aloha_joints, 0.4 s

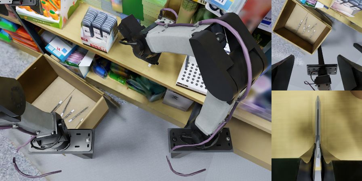R joints 38 101 57 -31 39 64, 312 -90 482, 55 -37 -75, -52 -85 4, 7. L joints 11 86 109 -86 6 10, 278 271 755, 46 -2 -89, -1 -100 2, 87. Camera -116 -5 1154, 39 -2 -92, -1 -100 1
[0.197, 1.500, 1.905, -1.510, 0.111, 0.172, 1.00, 0.665, 1.758, 0.991, -0.538, 0.677, 1.109, 0.08]

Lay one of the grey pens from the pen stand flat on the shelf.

[0.197, 1.500, 1.905, -1.510, 0.111, 0.172, 1.00, 0.659, 1.807, 1.012, -0.539, 0.676, 1.104, 0.00]
